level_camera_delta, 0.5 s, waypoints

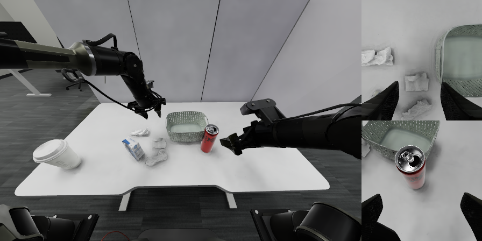R 184 267 208, -29 78 56, 90 1 44, 100. L -121 290 341, 11 98 19, 99 -12 5, 53. Camera 453, 0 69 73, 100 0 0

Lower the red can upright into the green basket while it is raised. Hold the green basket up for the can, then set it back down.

R474504520499495498500 L530524512493499500499
